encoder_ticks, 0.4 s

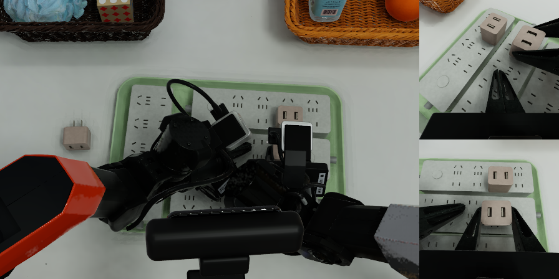R joints 59 100 -42 -1 -46 47, 261 -127 59, 80 -7 -60, -7 -100 3, 40. L joints -55 116 -49 -38 -5 5, 274 -64 43, 42 -74 -53, -87 -50 0, 0. Camera -8 3 852, 35 -2 -94, -1 -100 1
2722,3182,1576,2035,1519,2585,40,1426,3367,1490,1613,1991,2107,0

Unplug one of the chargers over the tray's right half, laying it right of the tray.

2726,3153,1550,2059,1499,2582,0,1428,3385,1503,1640,1993,2107,0
